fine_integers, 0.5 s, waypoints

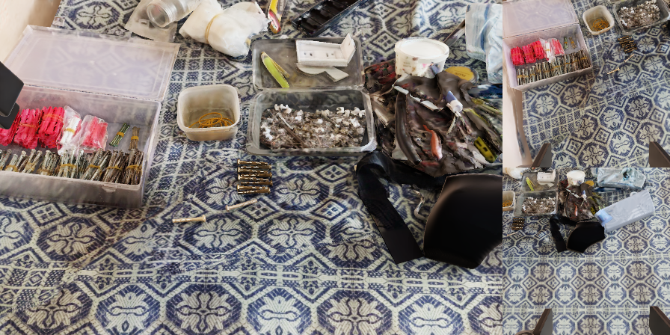R 375 -305 470, 47 1 -88, 1 -100 -1, 88. L 517 235 385, 30 -11 -95, -32 -95 1, 88. Camera 158 -8 769, 62 3 -79, 3 -100 -1
37527,-30521,46966,-30354,-41,-7610,8760,51695,23489,38499,29982,-4935,4965,8760

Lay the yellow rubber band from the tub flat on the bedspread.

37527,-30522,46966,-30354,-41,-7610,8760,59305,10105,28204,29413,-8645,3214,8760
